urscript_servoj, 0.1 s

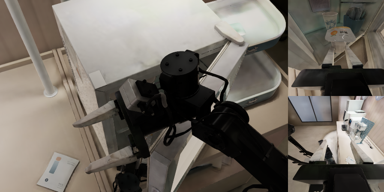R joints 23 95 -107 28 61 -14, 229 -52 511, 6 99 -13, 100 -6 0, 73. L joints -62 158 -92 -55 22 -5, 366 -211 85, 77 -62 -18, -63 -78 -1, 35. Camera -7 -48 956, 52 -25 -82, -42 -91 1
servoj([0.4054, 1.6608, -1.8695, 0.4924, 1.0733, -0.2372]) # right
rq_move(65) # right
servoj([-1.0851, 2.7605, -1.6107, -0.9557, 0.3877, -0.0904]) # left
rq_move(165) # left

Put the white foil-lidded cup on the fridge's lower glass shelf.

rq_move(62) # right
servoj([-1.0713, 2.8599, -1.8582, -0.8245, 0.4087, -0.0958]) # left
rq_move(184) # left
